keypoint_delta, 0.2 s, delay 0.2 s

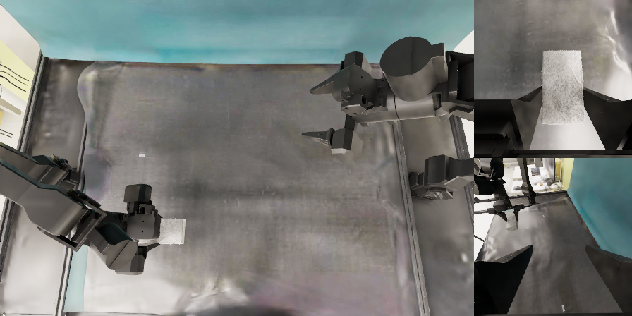R 129 503 242, -76 63 18, 23 0 97, 86. L -205 720 46, 45 89 0, -2 1 -100, 51. Camera 791, -2 96 30, 100 2 0

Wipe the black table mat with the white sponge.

R500500500500500500500500500 L595497559492504509492503495
